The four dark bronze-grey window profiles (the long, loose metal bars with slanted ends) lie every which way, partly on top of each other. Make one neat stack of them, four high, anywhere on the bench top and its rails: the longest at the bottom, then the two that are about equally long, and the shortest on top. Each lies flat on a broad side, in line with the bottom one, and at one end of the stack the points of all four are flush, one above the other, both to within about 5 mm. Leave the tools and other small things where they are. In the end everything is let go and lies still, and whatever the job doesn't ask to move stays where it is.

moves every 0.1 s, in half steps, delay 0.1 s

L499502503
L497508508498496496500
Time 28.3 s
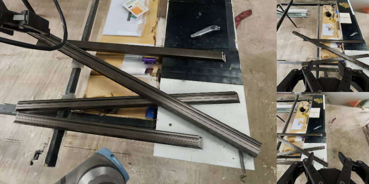C562 R588578320506586551599500488087 L433583339505588547599501487087

L495518518495490494500
L496530529490484489500
L496540538489480487500
L496550546486476485500
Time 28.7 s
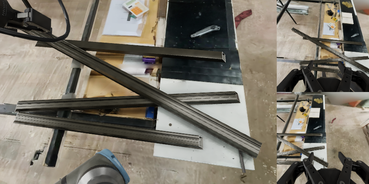C562 R588578320506586551599500488087 L432586342506590544600496494087

L498560552485472483500
L503572556481468483500
L507578561481464485500
L513590563478462486500
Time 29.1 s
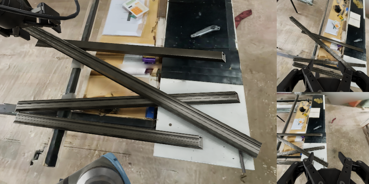C562 R588578320506586551599500488087 L432600353509594534598485516087

L519596562479460488500
L526606558477460489500
L532610558478458491500
L537616553477458493500
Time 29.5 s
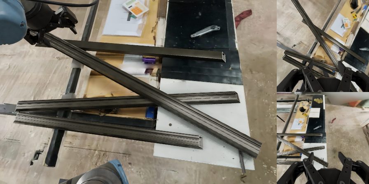C562 R588578320506586551599500488087 L436619364508597523589482543087

L541618547478460495500
L543616539479462499500
L545614534480462501500
L546610527481464502500
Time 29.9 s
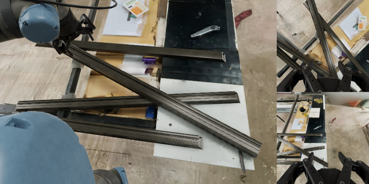C562 R588578320506586551599500488087 L444640372505599511574489566087

L544602518484468503500
L542590513487472504500
L536578509489476505500
L529566506491480504500
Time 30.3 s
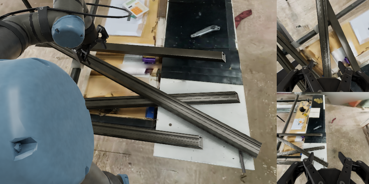C562 R588578320506586551599500488087 L451656374502600503562496578087

L522548505495484504500
L514530502496490502500
L506514499
L500504500
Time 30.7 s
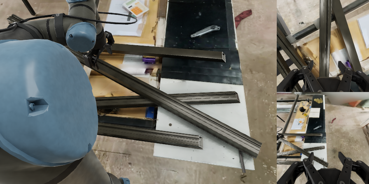C562 R588578320506586551599500488087 L455664375500600500555500584087

hold
hold
hold
L500512500500500500487
L500524500500500500487
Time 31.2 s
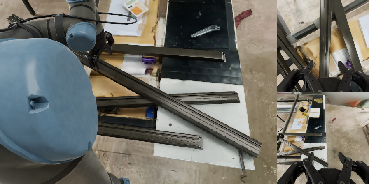C562 R588578320506586551599500488087 L455664375500600500555500584087

L500534500500500500487
L500534500
L499524498
L499522498
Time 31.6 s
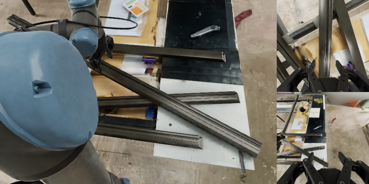C562 R588578320506586551599500488087 L455670375500600500555500584074

L500526500
L500534500
L500524500
L499522498500500500491
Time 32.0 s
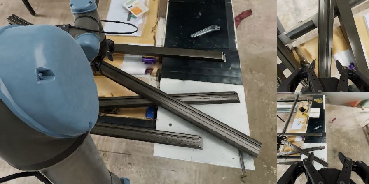C562 R588578320506586551599500488087 L455674375500600500555500584074

L500522500500500500491
L499522498500500500491
L500514500
L499506498500500500466
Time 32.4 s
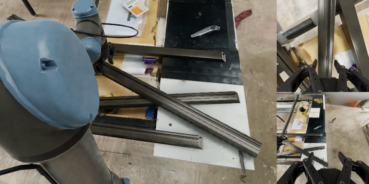C562 R588578320506586551599500488087 L455678375500600500555500584065

L500504500500500500466
L500502500500500500467
L500500500500500500482
L500500500500500500485
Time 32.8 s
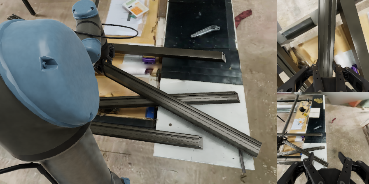C562 R588578320506586551599500488087 L455678375500600500555500584047

L500500500500500500485
L500500500500500500485
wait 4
L500482500
L500462500
L500432500
L499418503
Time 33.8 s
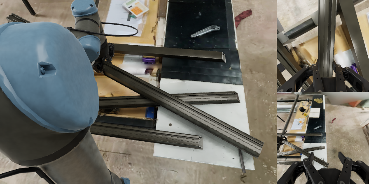C562 R588578320506586551599500488087 L455673375500600499555501584047

L499412503
L500414504
L499424503
L499432503
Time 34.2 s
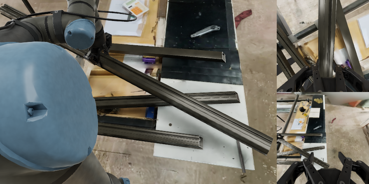C562 R588578320506586551599500488087 L455658375500600499555501584047

L501460502
L499480503
hold
hold
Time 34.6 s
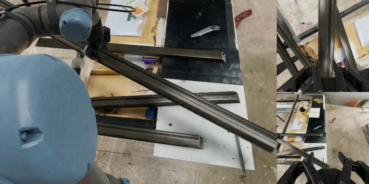C562 R588578320506586551599500488087 L455653375500600500555500584047

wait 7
L508502503500498500490
L526512508500494500490
L554524516500486500490
L584538522500480500490
L607546524500474500490
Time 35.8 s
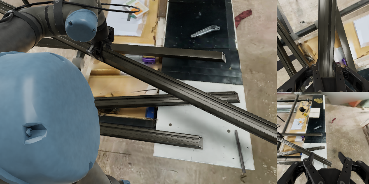C562 R588578320506586551599500488087 L463656377500600500549500587047

L625556520500472500490
L636562514500470500490
L642566505500470500490
L639564497500470500490
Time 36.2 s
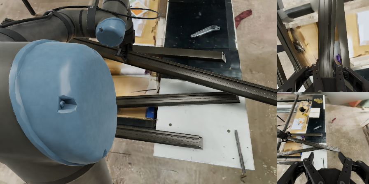C562 R588578320506586551599500488087 L487667380500600500531500595047

L631560490498472501490
L612554488498476501490
L589544486500482500490
L555528489500490500490
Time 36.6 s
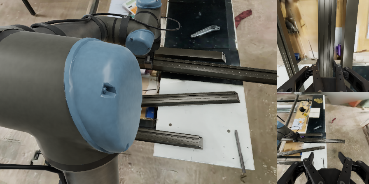C562 R588578320506586551599500488087 L508677378500600500516500599047

L526512494
L506506499
hold
hold
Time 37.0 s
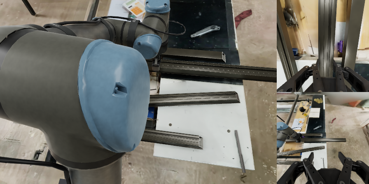C562 R588578320506586551599500488087 L511678378500600500514500599047

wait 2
L500506500
L499510498
L499512498
L499512498
L500510500
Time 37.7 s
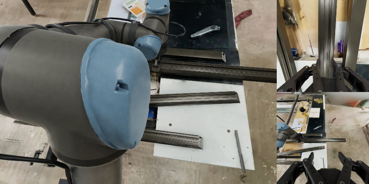C562 R588578320506586551599500488087 L511680377500600500514500599047

L499510498
L499510498
L499508498
L500508500
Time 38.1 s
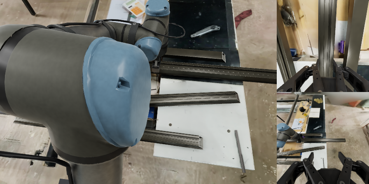C562 R588578320506586551599500488087 L511681377500600500514500599047

L499508498
L499508498
L499506498
L498506501
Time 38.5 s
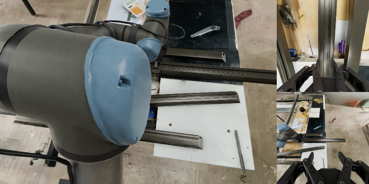C562 R588578320506586551599500488087 L511682377500600500514500599047

L497508499
L497508499
L499506498
L500506500
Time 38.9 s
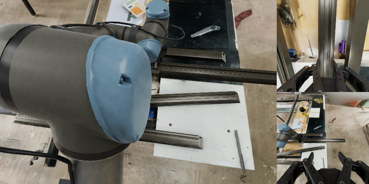C562 R588578320506586551599500488087 L511683377500600500514500599047

L500506500
L497504499
L499502498
L500500500
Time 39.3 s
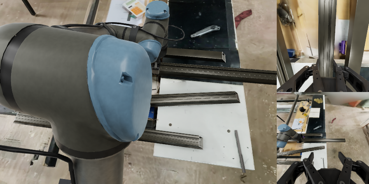C562 R588578320506586551599500488087 L511684378500600500514500599047

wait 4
L500500500500500500517
L500500500500500500517
L500500500500500500517
L500500500500500500510
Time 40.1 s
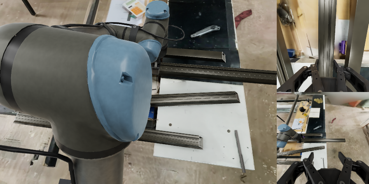C562 R588578320506586551599500488087 L511684378500600500514500599059

hold
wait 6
L500482500
L500466500
L500442500500500500507
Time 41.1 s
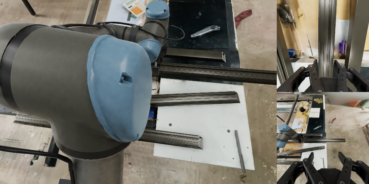C562 R588578320506586551599500488087 L511683377500600499514501599064

L500434500502500499507
L501436502502500499507
L501444502
L501466502
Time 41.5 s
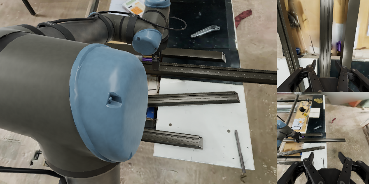C562 R588578320506586551599500488087 L511671377500600500514500599071

L500484500
hold
hold
L459500544
L364504632
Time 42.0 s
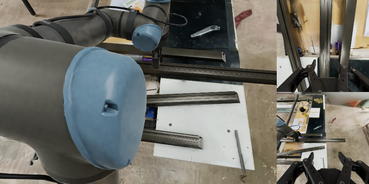C562 R588578320506586551599500488087 L510669379500600500515500599071

L264510701500502500500
L319510641
L368510586
L450506529
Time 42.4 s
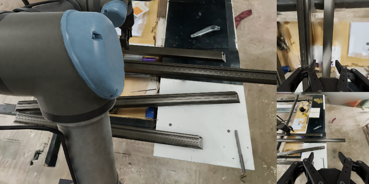C562 R588578320506586551599500488087 L479670405500600500515500599071

L460504524
hold
hold
hold
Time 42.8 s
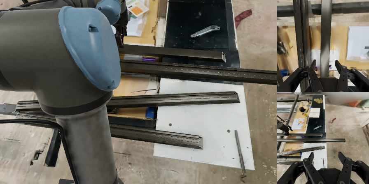C562 R588578320506586551599500488087 L474671408500600500515500599071

hold
L500512500
L500524500
L500534500
L500534500
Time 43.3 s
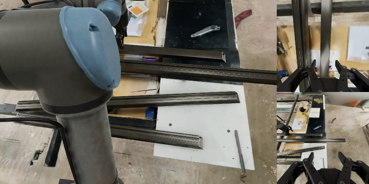C562 R588578320506586551599500488087 L473674408500600500515500599071

L500534500
L500534500
L499534498
L499524498
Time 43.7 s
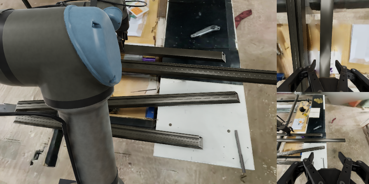C562 R588578320506586551599500488087 L473680408500600500515500599071

L499522498498500501490
L500524500500500500490
L500522500500500500490
L500516500
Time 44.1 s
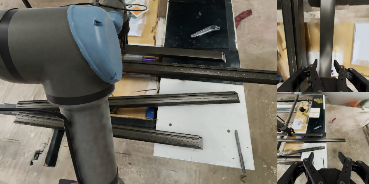C562 R588578320506586551599500488087 L473684408500600500515500599061

L500508500497500499467
L500504500500500500467
L500502500500500500468
L500502500500500500483
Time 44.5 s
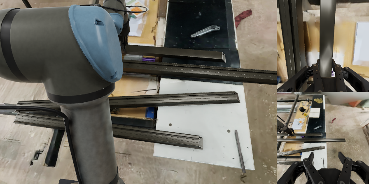C562 R588578320506586551599500488087 L474684408500600500515500599044

L499498498498500501484
L500498500500500500484
L500498500500500500484
hold
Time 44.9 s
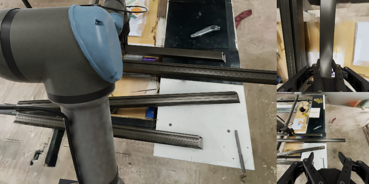C562 R588578320506586551599500488087 L473684408500600500515500599044

hold
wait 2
L501482502
L499466503
L499446503
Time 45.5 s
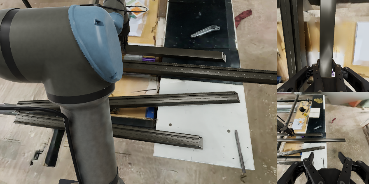C562 R588578320506586551599500488087 L474682408500600499515501599044

L498438501
L498440501
L499448503
L499470503
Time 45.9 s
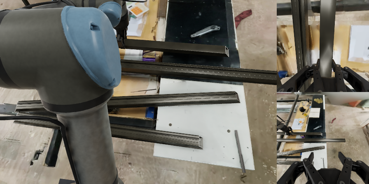C562 R588578320506586551599500488087 L474672408500600499515501599044

L499486503
hold
hold
L492498488
L477496453
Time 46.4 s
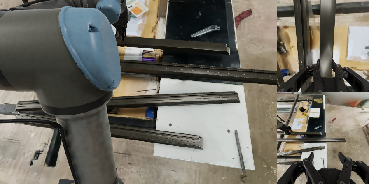C562 R588578320506586551599500488087 L473671408500600500515500599044

L458498409
L450500382500502500490
L454504382
L470504415501504502490
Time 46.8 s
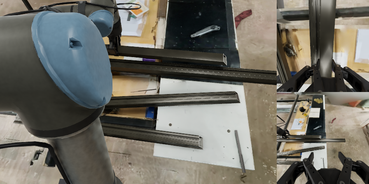C562 R588578320506586551599500488087 L465671389500600500516500599044

L484502459
L496500491
hold
hold
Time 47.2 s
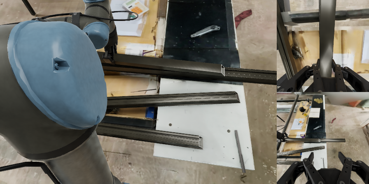C562 R588578320506586551599500488087 L464671384499600500517500598044

hold
L500500500500496500490
L500500500500492500490
L500500500500494500490
hold
L500512500
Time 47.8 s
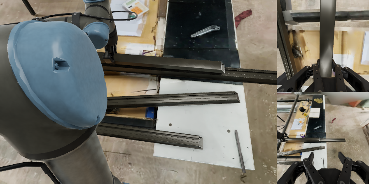C562 R588578320506586551599500488087 L464671384499600500514500599044

L500524500
L500528500
L502524499
L502522499
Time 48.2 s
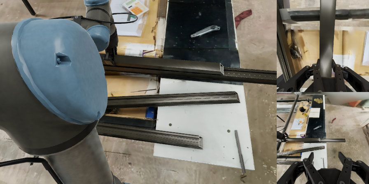C562 R588578320506586551599500488087 L464674384499600500514500599044

L501518497
L501512497
L499506498500500500516
L500504500500500500516
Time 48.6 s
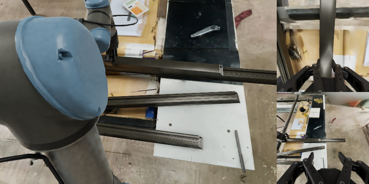C562 R588578320506586551599500488087 L464676384499600500514500599044

L499504498500500500516
L501504497498500501510
L501504497
hold
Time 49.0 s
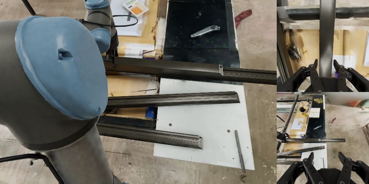C562 R588578320506586551599500488087 L464676384499600500514500599060

hold
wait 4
L500484500
L500470500
L500450500502500499507
